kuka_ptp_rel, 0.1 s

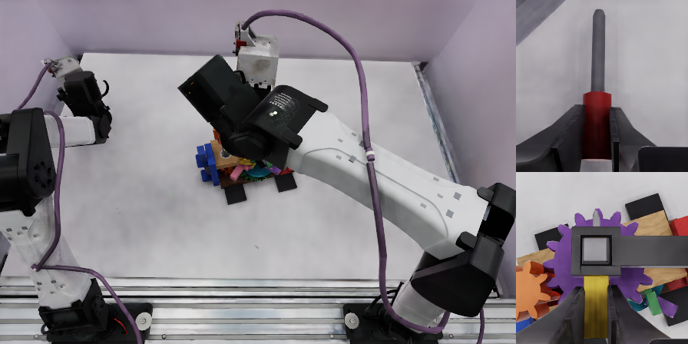R joints 54 106 106 -49 44 41, 351 8 252, 83 -4 -55, -5 -100 -1, 13. L joints 7 125 71 30 -32 -12, 536 462 52, 69 63 -35, 67 -75 -2, 15. Camera -2 3 704, 46 -3 -89, 0 -100 3

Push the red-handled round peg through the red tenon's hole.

R: GRIP(0.0)
L: PTP_REL {A1 0.02, A2 -0.05, A3 0.00, A4 0.03, A5 0.03, A6 0.01}
L: GRIP(0.0)
